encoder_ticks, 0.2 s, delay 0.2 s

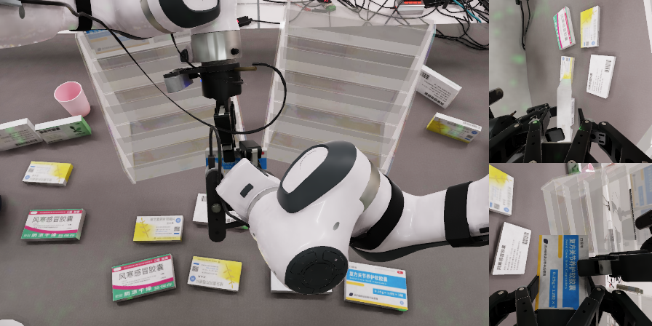R joints 58 13 10 -127 -91 142 47, 326 28 200, 74 26 -62, 65 0 76, 74. L joints -32 33 -11 -86 -23 90 -128, 348 51 221, -64 -8 -77, 77 -1 -64, 50. Camera -23 2 799, 52 3 -86, 0 -100 -4
2705,2195,2159,601,1017,3665,2579,74,1684,2424,1926,1071,1782,3074,591,50

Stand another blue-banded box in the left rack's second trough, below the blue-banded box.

2705,2195,2159,601,1017,3665,2579,74,1692,2433,1919,1081,1778,3064,617,18
